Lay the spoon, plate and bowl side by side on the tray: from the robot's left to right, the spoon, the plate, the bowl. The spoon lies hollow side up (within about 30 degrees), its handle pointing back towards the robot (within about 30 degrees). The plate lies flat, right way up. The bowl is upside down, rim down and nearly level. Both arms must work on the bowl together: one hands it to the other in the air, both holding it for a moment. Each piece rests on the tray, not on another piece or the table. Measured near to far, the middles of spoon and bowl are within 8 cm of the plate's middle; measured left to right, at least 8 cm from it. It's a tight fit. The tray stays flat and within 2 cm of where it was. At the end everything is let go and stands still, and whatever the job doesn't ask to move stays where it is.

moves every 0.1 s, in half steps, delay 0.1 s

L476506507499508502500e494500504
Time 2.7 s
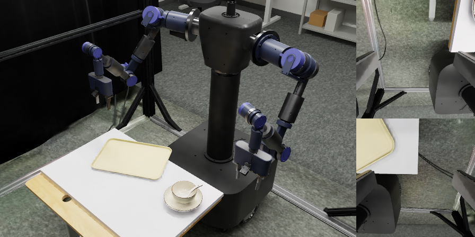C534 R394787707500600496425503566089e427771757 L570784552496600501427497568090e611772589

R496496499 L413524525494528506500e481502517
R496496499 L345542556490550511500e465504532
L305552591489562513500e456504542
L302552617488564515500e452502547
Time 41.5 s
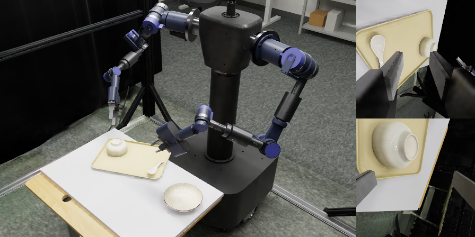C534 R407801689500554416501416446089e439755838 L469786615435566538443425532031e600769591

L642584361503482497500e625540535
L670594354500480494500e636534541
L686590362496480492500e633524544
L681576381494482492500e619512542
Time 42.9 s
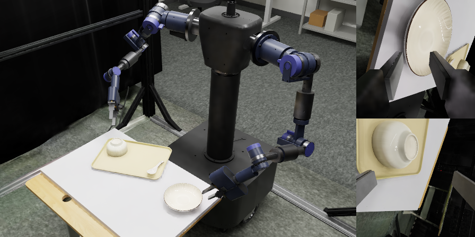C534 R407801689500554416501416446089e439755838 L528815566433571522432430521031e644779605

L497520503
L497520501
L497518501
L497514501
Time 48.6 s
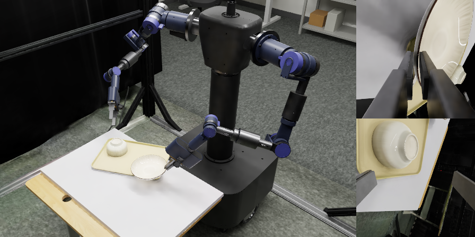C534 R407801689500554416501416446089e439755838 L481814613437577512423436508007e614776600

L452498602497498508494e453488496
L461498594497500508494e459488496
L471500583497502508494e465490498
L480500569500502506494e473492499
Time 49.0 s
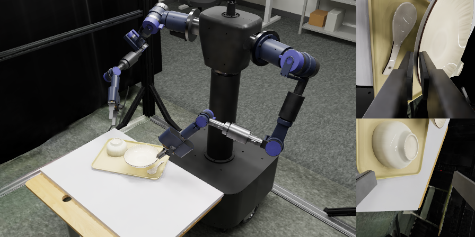C534 R407801689500554416501416446089e439755838 L471814634433574509426433508007e605773599

L486500552e479494499
L492500529499500504494e487496500
L497500509e498498499
hold
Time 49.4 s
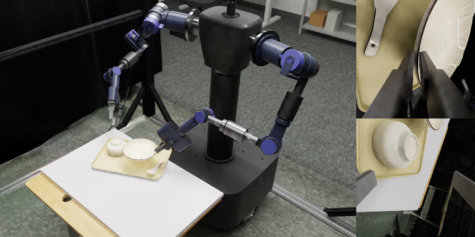C534 R407801689500554416501416446089e439755838 L469815644431572510428431509007e601772599

hold
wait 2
L497510501
L497518503
L499520502
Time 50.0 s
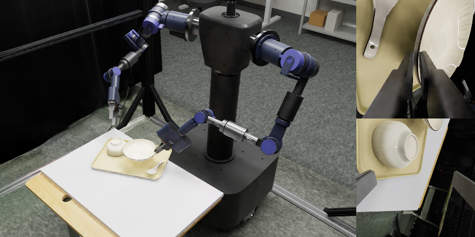C534 R407801689500554416501416446089e439755838 L468816643431572509429430509007e601772599

L499518504
L499516502
L497514501
L497512501
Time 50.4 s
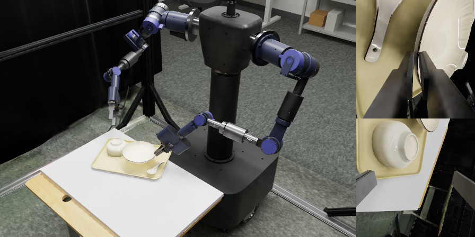C534 R407801689500554416501416446089e439755838 L468819643431572509429430509007e602773600

L499510502
L499510502
L499510502
L499510502
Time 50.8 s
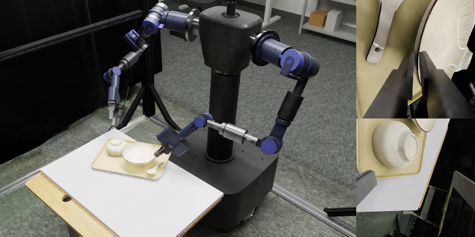C534 R407801689500554416501416446089e439755838 L468822644431572509429431509007e602773601

L499508502
L497506501
L497506501
L499506502
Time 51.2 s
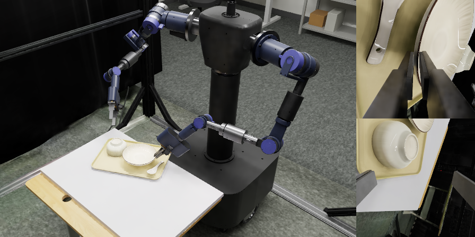C534 R407801689500554416501416446089e439755838 L468824644431572509429431509007e602773602

L500506500
L500506500
L499504502
L499504502
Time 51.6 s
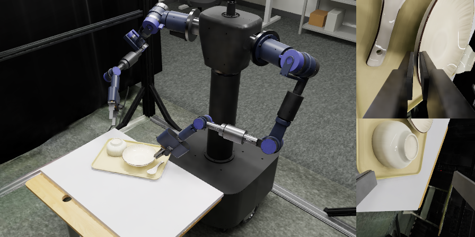C534 R407801689500554416501416446089e439755838 L468825644431572509429431509007e602773602

L500504500
L500504500
L500504500
L499506502
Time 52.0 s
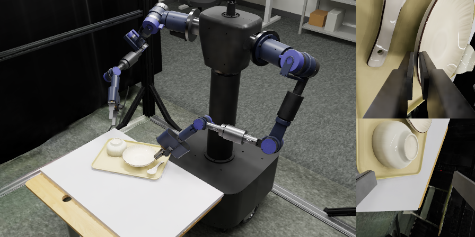C534 R407801689500554416501416446089e439755838 L468826644431572509429431509007e602773602

L499506502
L497504501
L498504499
hold
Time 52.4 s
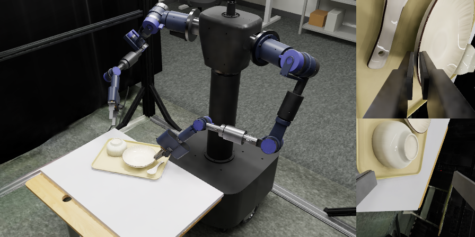C534 R407801689500554416501416446089e439755838 L467827644431572509429431509007e602774603

hold
hold
hold
L500500500500500500514
L502500501500500500514
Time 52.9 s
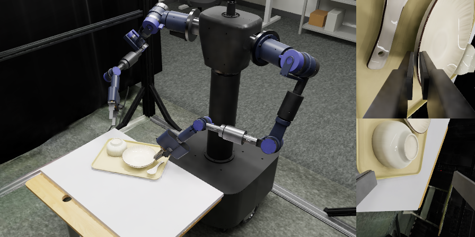C534 R407801689500554416501416446089e439755838 L467827644431572509429430509010e602774603

L502500501500500500506
hold
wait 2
L522474497
L544446494
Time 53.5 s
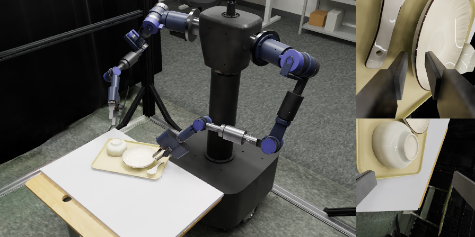C534 R407801689500554416501416446089e439755838 L468825645431571509429430509020e603774602

L538432494500500500510
L523424495500500500510
L515420499500500500513
L511418498500500500510
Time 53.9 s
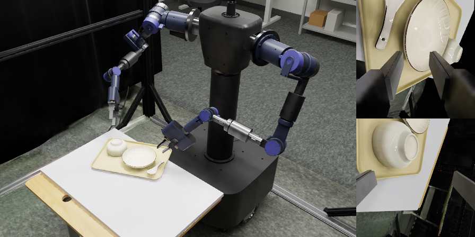C534 R407801689500554416501416446089e439755838 L475811644431571509429430509034e606773599

L507456498
L501488498
L500500500
hold
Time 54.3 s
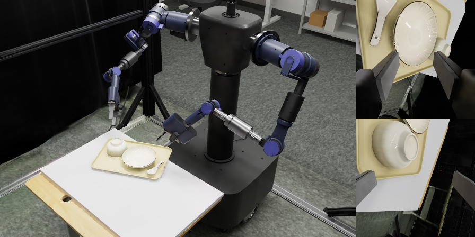C534 R407801689500554416501416446089e439755838 L475801644430571510430430509041e604772597

hold
hold
hold
hold
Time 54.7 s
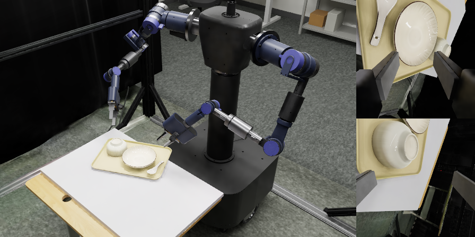C534 R407801689500554416501416446089e439755838 L475802644430571510430430509041e604772597

hold
hold
hold
hold
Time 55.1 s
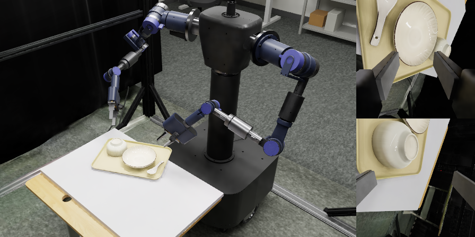C534 R407801689500554416501416446089e439755838 L475802644430571510430430509041e604772597

hold
hold
hold
hold
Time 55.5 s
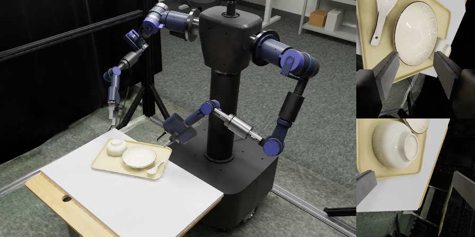C534 R407801689500554416501416446089e439755838 L475802644430571510429430509041e604772597

done
